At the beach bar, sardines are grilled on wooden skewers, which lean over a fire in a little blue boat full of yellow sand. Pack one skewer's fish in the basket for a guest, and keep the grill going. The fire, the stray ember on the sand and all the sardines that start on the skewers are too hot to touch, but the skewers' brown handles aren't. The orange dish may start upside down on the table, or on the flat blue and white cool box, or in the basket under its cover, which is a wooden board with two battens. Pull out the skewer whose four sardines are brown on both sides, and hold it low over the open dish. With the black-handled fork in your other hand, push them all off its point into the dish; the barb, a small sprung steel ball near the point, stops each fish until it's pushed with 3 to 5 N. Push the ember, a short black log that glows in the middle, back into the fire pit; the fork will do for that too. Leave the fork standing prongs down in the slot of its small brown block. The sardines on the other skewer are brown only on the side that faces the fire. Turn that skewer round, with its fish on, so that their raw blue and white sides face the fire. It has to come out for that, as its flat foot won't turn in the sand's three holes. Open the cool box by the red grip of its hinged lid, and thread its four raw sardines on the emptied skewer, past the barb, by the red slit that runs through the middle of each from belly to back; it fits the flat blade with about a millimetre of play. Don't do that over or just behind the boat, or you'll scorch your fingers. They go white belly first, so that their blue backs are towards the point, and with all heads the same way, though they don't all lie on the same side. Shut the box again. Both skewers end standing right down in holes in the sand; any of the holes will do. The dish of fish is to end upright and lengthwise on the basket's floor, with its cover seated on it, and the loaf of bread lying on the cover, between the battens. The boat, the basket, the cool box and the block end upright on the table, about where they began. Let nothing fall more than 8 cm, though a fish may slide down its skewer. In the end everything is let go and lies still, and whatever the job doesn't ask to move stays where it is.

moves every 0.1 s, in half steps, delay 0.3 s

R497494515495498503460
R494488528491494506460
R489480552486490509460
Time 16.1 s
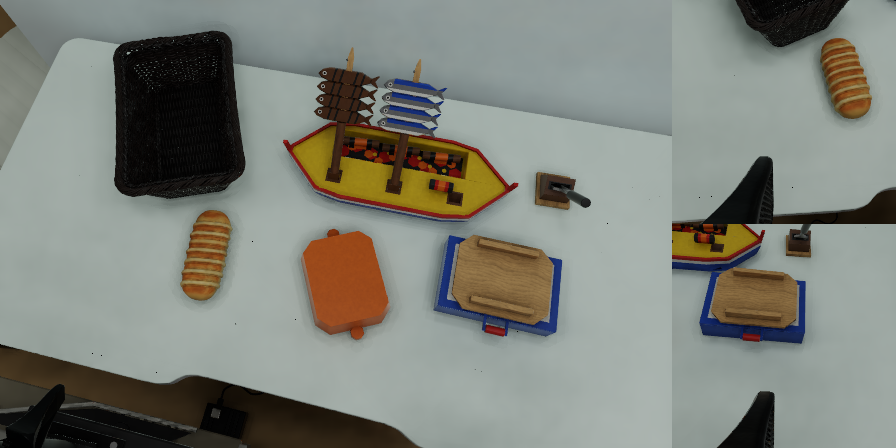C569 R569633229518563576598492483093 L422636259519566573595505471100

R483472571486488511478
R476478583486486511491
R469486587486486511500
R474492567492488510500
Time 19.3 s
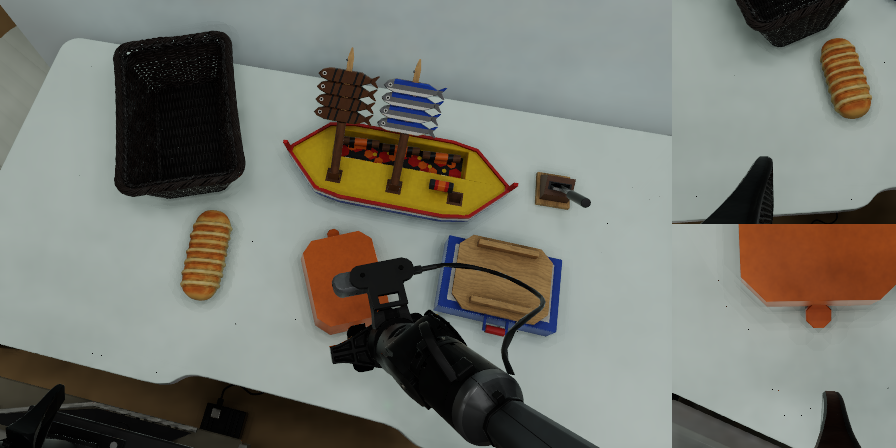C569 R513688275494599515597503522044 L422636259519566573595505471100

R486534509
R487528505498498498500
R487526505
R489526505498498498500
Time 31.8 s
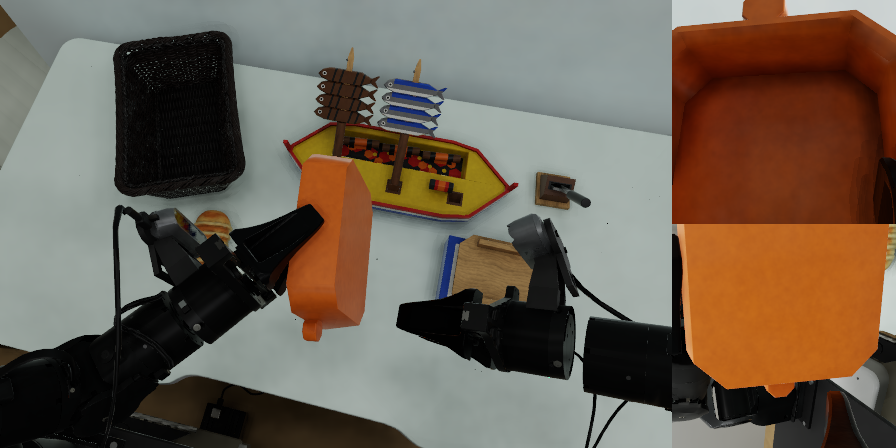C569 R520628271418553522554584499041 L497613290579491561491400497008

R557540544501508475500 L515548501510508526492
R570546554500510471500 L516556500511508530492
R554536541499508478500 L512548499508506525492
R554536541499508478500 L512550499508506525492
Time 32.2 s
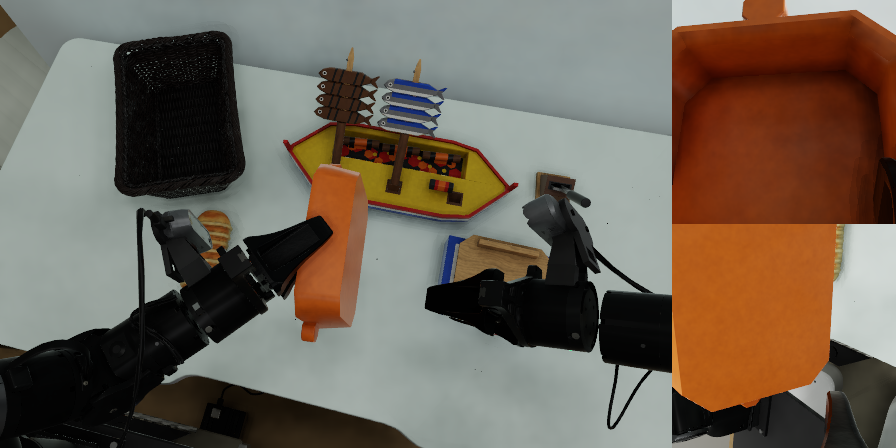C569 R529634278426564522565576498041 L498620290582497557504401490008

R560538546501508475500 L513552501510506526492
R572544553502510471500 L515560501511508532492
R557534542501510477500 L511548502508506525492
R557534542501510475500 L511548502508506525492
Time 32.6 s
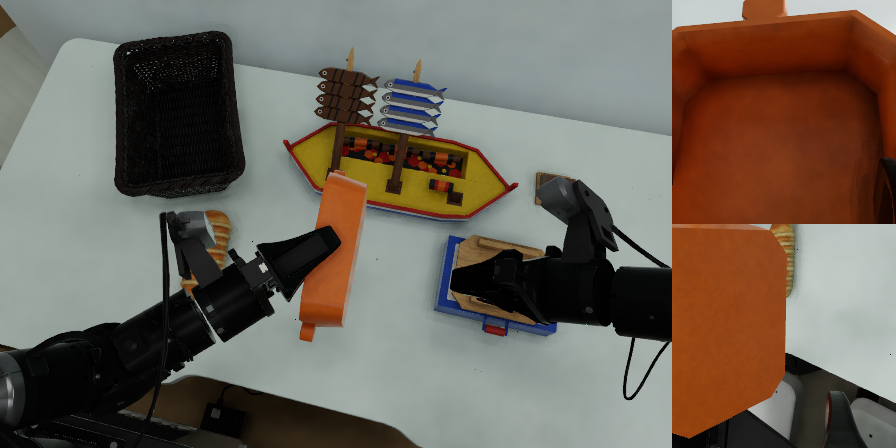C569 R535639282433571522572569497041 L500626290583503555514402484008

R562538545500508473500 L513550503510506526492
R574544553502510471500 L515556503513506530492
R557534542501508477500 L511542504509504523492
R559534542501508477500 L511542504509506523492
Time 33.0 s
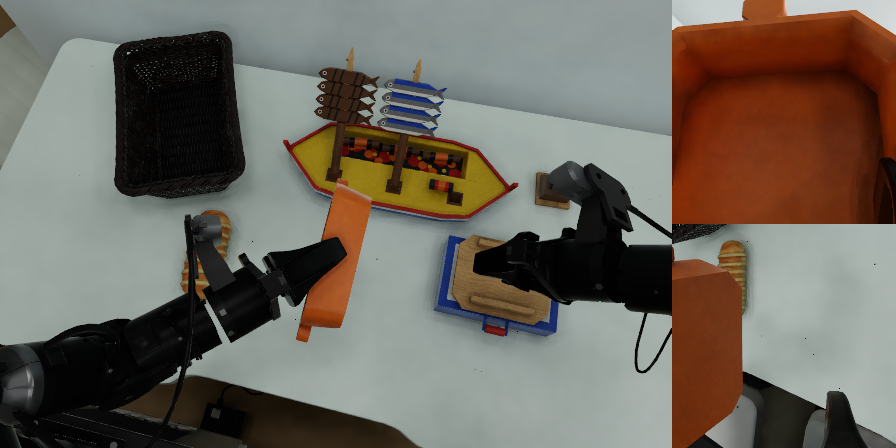C569 R545645289445580524581558495041 L502634290585512552527406477008

R564536547501508475500 L513546503510506526492
R574542555502510471500 L515554505513508530492
R558532540503510477500 L511544504510506524492
R558532540503510477500 L511544502507506523492
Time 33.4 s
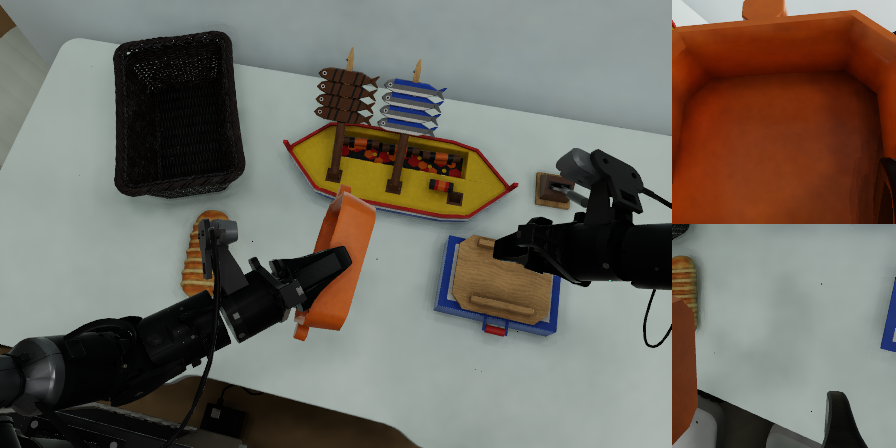C569 R552650295454585524587549493041 L503639290584517551535411472008

R564534547502508473500 L513548501510506526492
R574540555503510469500 L515556503513508530492
R559530542503508477500 L511544504509506523492
R557528542503508477500 L511544502507506523492
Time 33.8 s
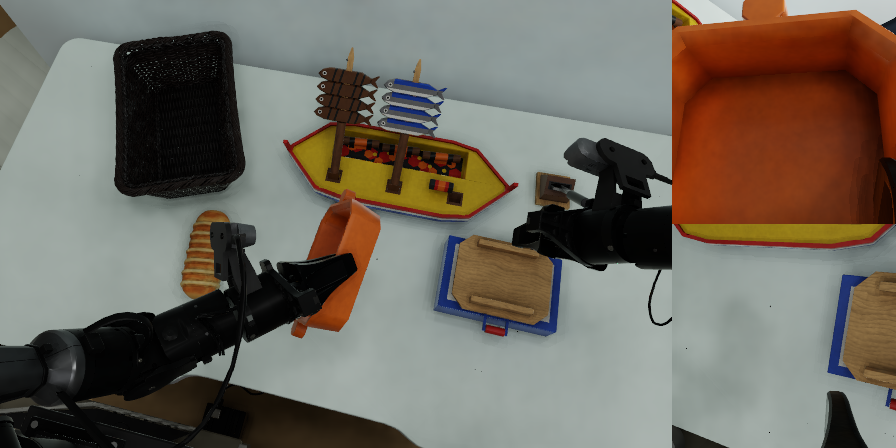C569 R562656302467591525593536490041 L504646290583526549546419464008

R562532547504506474500 L512548499508506527492
R572538555504508470500 L514556499511506530492
R554528541505506476500 L510544500507504523492
R554528541503506477500 L510544500507504523492
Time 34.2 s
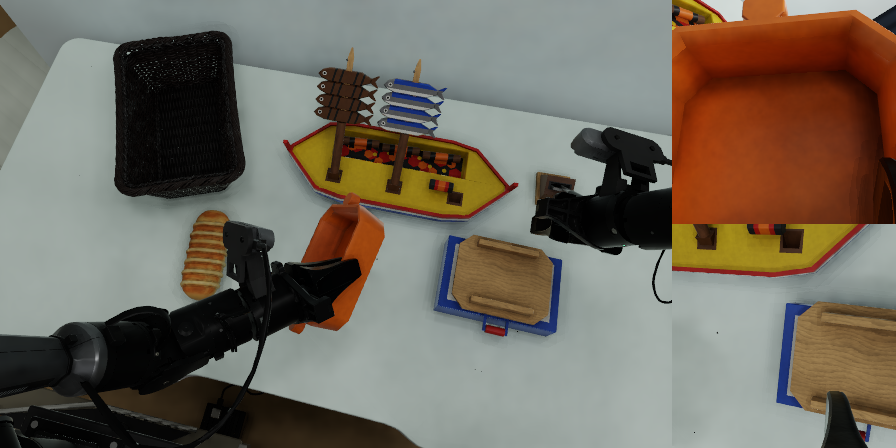C569 R570662308479595525596524488041 L506653291582533548554428457008

R558530548504506474500 L512548499510506526492
R568536556504508470500 L514556499511508530492
R567544559506506472500 L514568499514508536492
R561550560506506474500 L514576499515508540492
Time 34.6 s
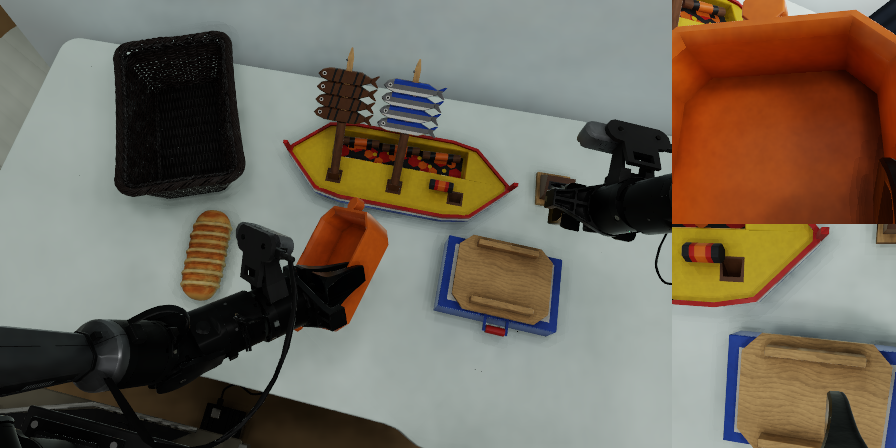C569 R578667312490596525598514486041 L507658291579539548560436452008

R542536548506504480500 L512560497511506532492
R526542543506502488500 L512562499512508534492
R512550544507500494500 L514570499515510538492
R506538537507500496500 L516582498516512544492
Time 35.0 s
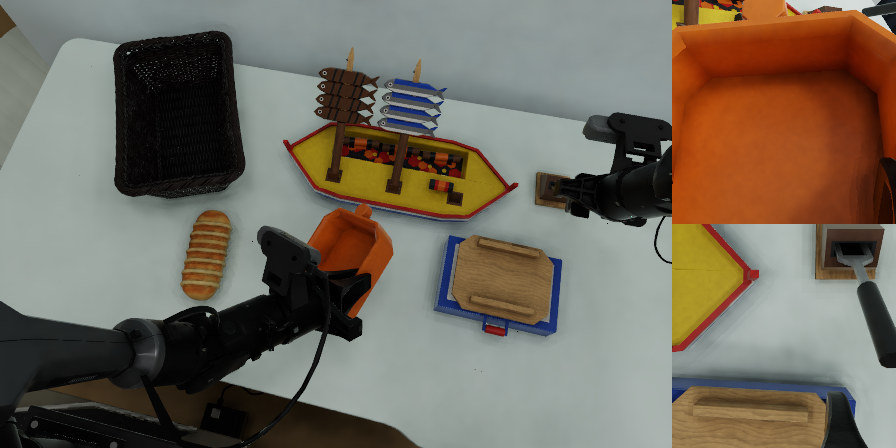C569 R588675319503597524598501483041 L509667291573548548568452444008

R502520526507500496500 L516588496517512547492
R500500518507498496500 L513586495517510547492
R502494518507498496500 L513582495516510545492
R502494516507498496500 L509560494511508532492
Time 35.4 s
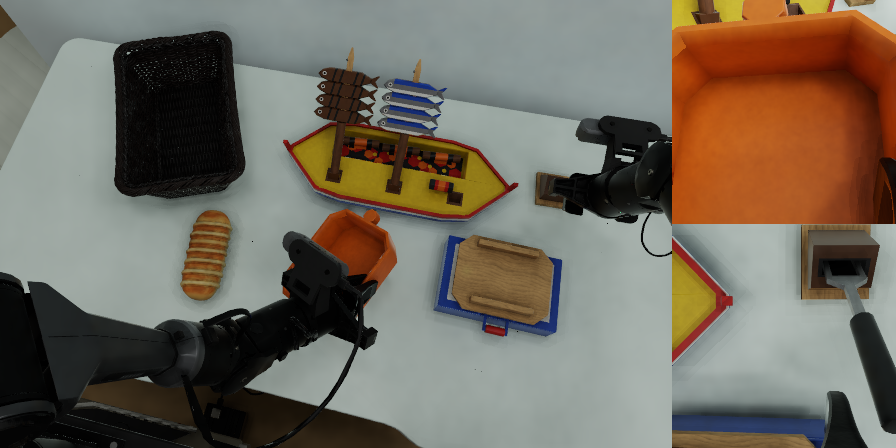C569 R589683322505597524598500482041 L512678292565557549572473436008

R502494516507500496500 L506554492509508529492
R503496512 L506550492506508525492
R502498508 L508548490506508525492
L506544490505506523492
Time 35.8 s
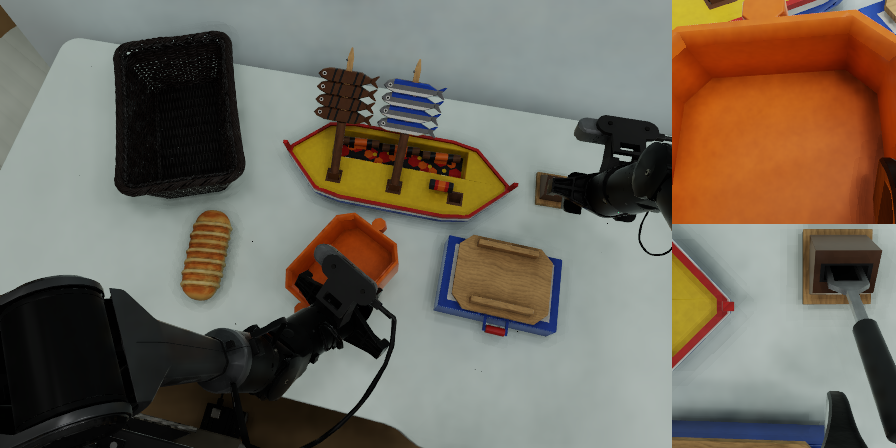C569 R589682324505596526598499483041 L514688293556564553572493431008

L504532489502504516492
L504530489499504515492
L504528489499504513492
L505530487499506513492
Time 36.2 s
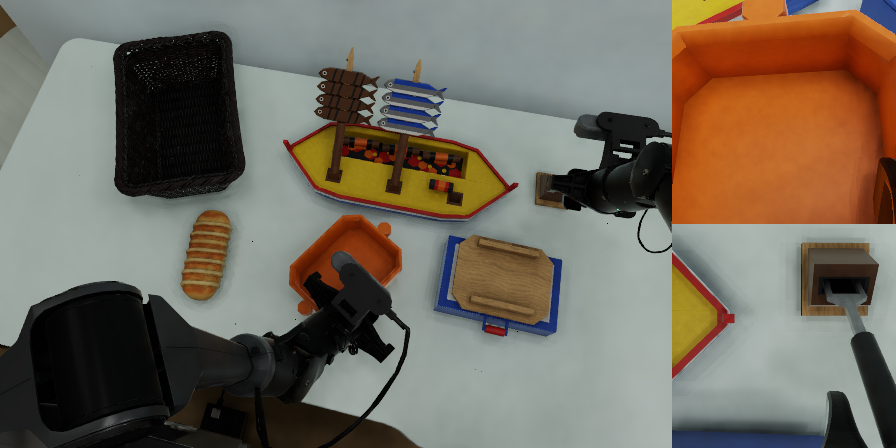C569 R589682325506596527598498483041 L515693293550567555571506429008

L503530487499504513492
L503530487499504515492
L503526487499504513492
L503522487498504509492
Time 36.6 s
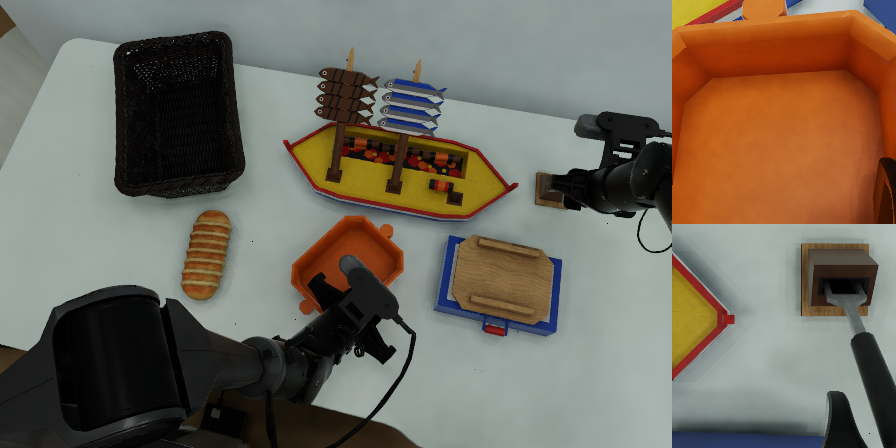C569 R589682325506596527598499482041 L515696293548568556569511428008

L501518485495502505492
L501514485495502503492
L501512487
L501512487
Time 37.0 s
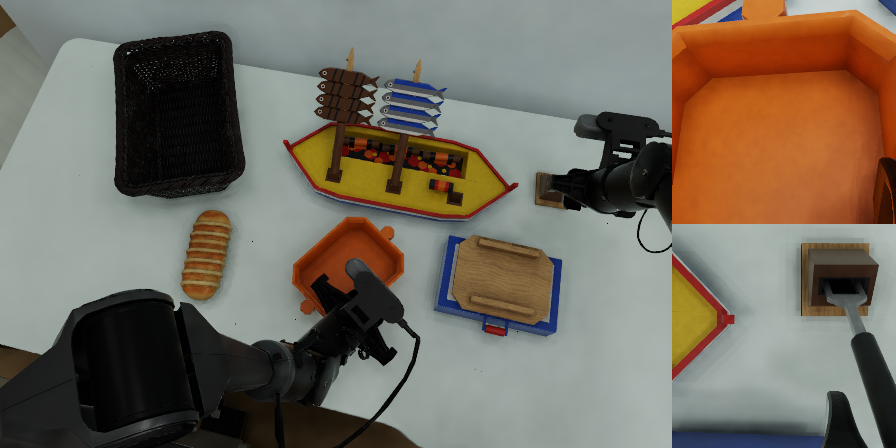C569 R589682325506596527598498482041 L515698293545569557568515428008

L501512487
L502510489
L502506491
L501504496
hold
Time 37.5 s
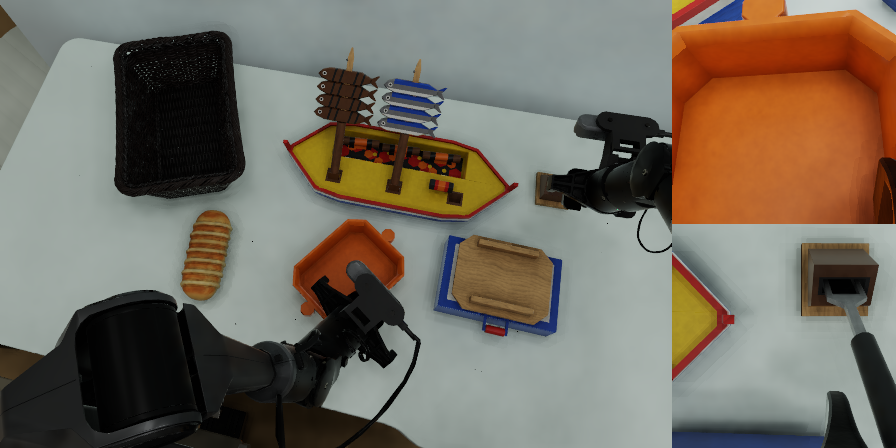C569 R589682325506596527598498482041 L516699292545570556567514428008

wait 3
R502518510 L500516502
R507534521498500502500 L500532502
R509548529 L499544504
R511554528 L500544510
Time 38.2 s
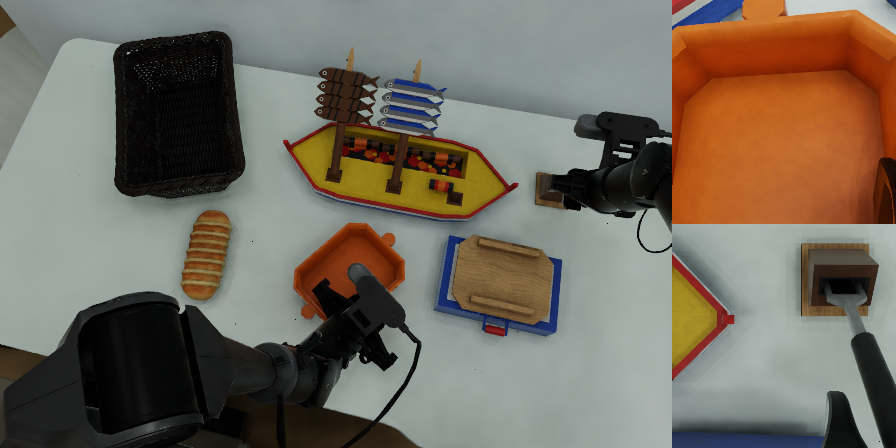C569 R590683326506596527598498482041 L516701291544571554567514427008

R506536517 L503526512
R502516508 L503506514
R501500504500500502460 L498502509502498500518
R499494504502500502460 L495502507500498500518
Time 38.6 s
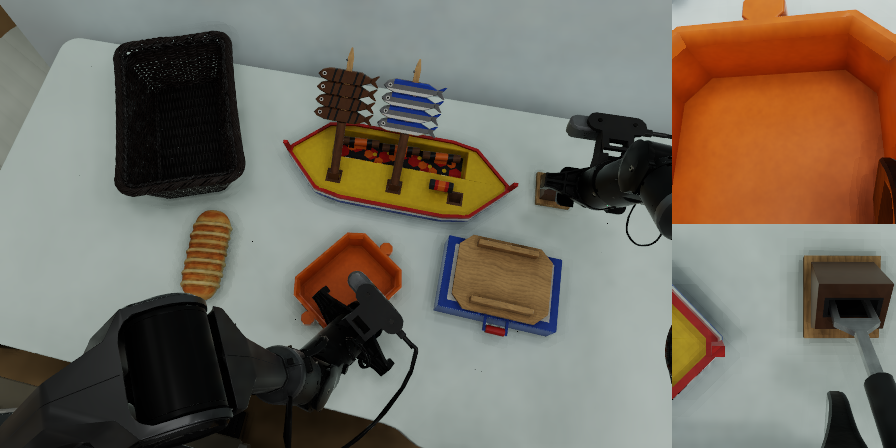C569 R590691329506596526598498483041 L516707291544571554566514427008

R498496502500500502474 L484486493500498500513
R498500500500500502487 L471470480
R497488495500500502487 L461458466
R496478491500500500487 L462450457
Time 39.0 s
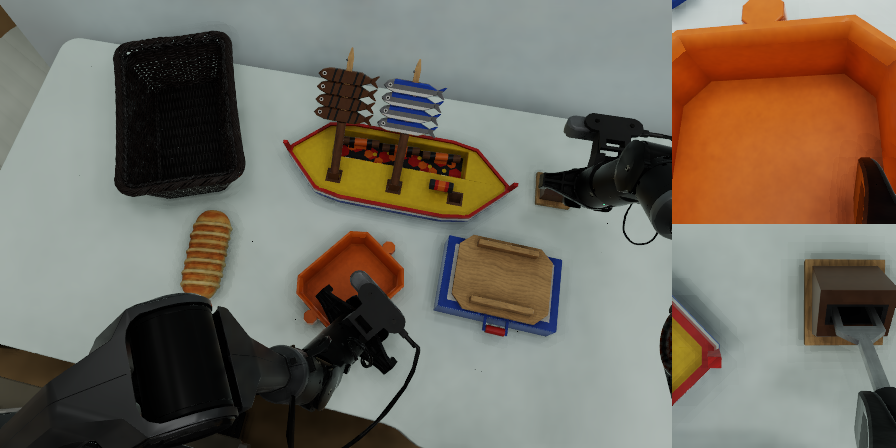C569 R591691330506596526598499483013 L516707291545571554567514427025

R495466479 L468456493503492495514
R493456471 L473464533508486490514
R494452466 L474468565513478487507
R494456466 L472470582515474484500
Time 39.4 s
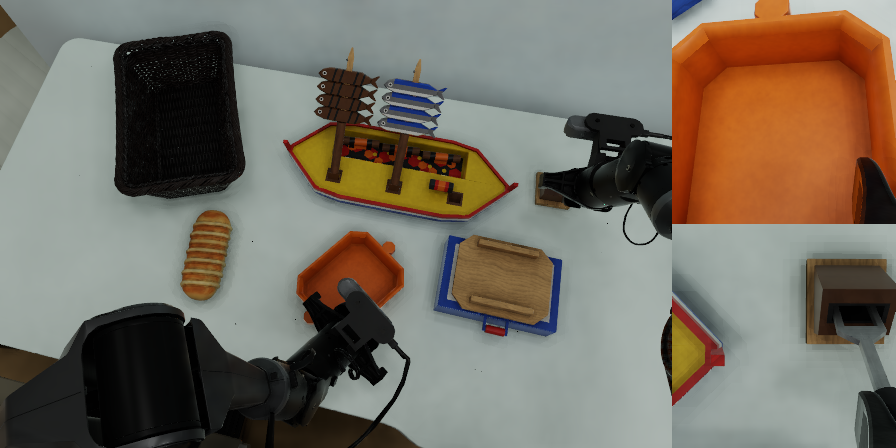C569 R590688329506596527599499483013 L511698287545570556568514428035

R495464468 L474472576513478487500
R498460472 L476474577513478485500
R499456476 L479476581513478485500
R499456478 L482478576513478485500
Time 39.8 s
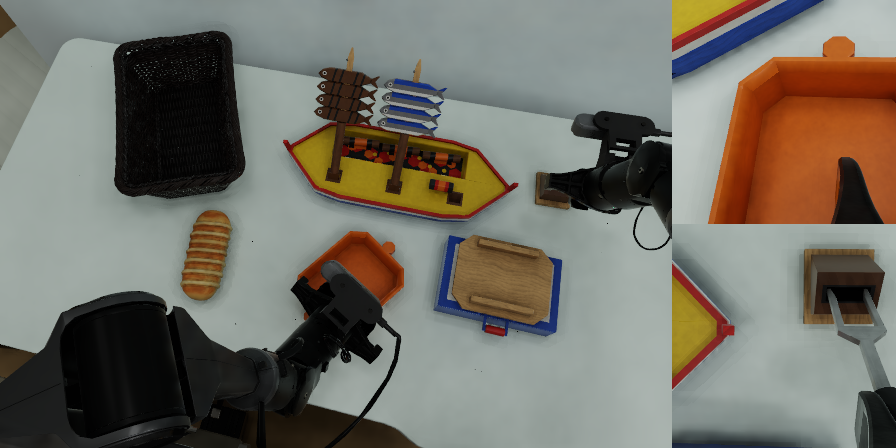C569 R589682325506596528599499483013 L508694299542561567577514438039

R499454478 L482486576513478487500
R499452478 L479492581515476486500
R499454480 L480494574513478487500
R487468480503502503490 L478498577513478485500
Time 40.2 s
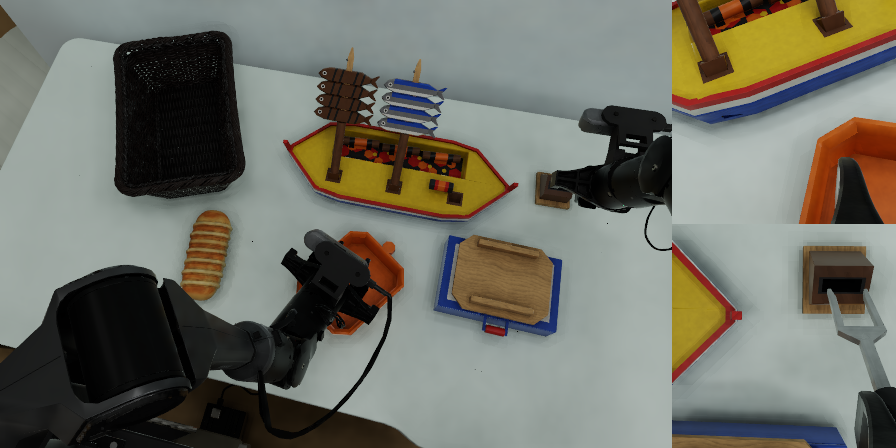C569 R589675324506596528599499483013 L505690312538552576585512449039

R476480483508502508490 L477502581515478484500
R472490486510502508490 L480504576513480487500
R456494487519504510490 L480508576513478487500
R444492488525504511490 L479514581515478484500
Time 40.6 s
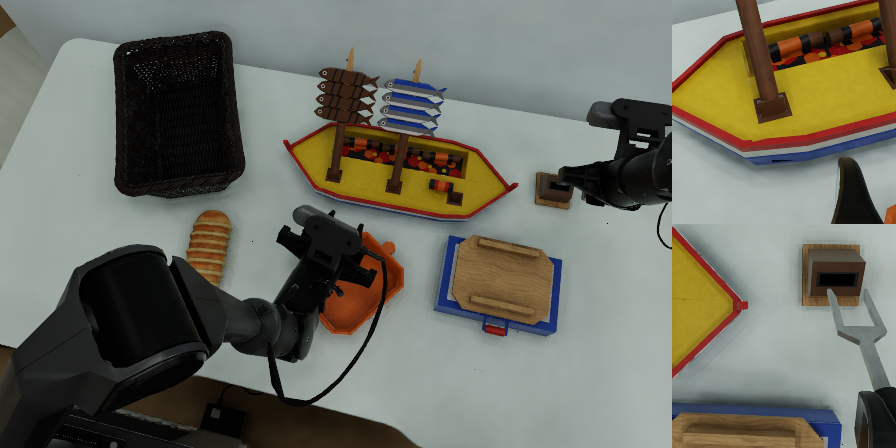C569 R587670321504596529599501483014 L503690323533544584591509459039

R442492491525504511490 L481514572513480485500
R433494493527504508490 L478516565511480487500
R424496491530506507490 L479516562511482487500
R437496492526506506490 L482512547508486490500
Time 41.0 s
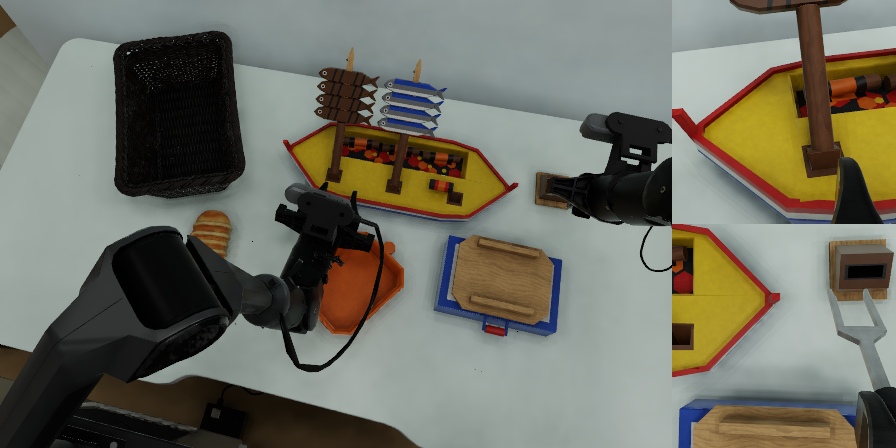C569 R580671319499592538598509481014 L501692336525535590596505471039

R437502492525506502490 L485508526505490493500
R432506491525506501490 L490504510502494498500
R444506490522506499490 L493504504
R438512489520506498490 L492504502
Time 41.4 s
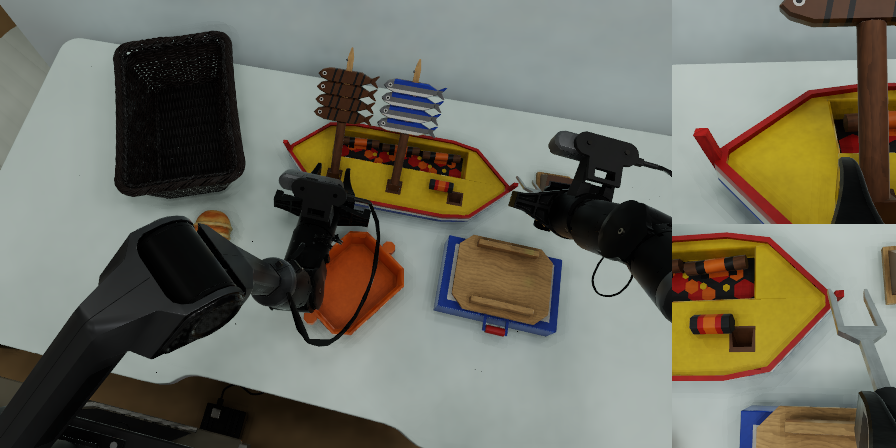C569 R568672317497586550597515479014 L499693344520529594598501478039

R434516490521504493490 L492504502
R442516491519504492490 L492504502
R442526489516502488490 L494504501
R440540487513502485490 L494502501
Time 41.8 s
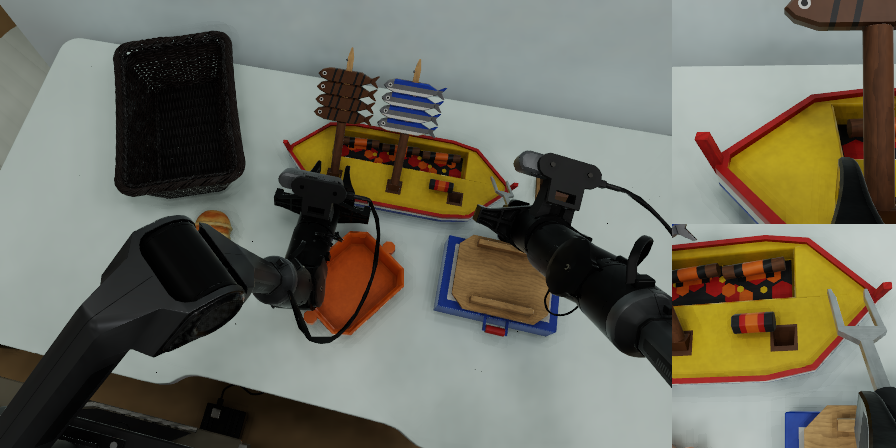C569 R557674316500580560596516479014 L499693344520528594598501479039

R445542486511502483490 L496502501
R447542483510502481490
R458538485510502481490
R466534485508500482490
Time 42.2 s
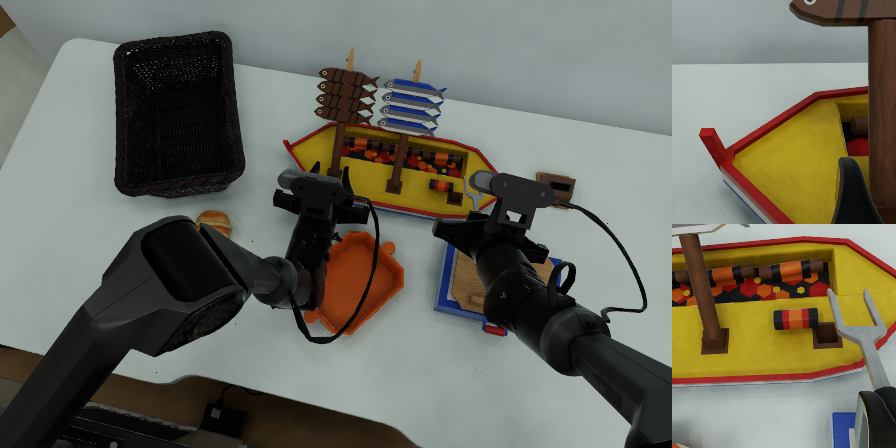C569 R545680315506573568597511480014 L498694344519528594598501480039

R475528487507500484490
R485518489504500489490
R492518492505500493490
R497518495503500495490
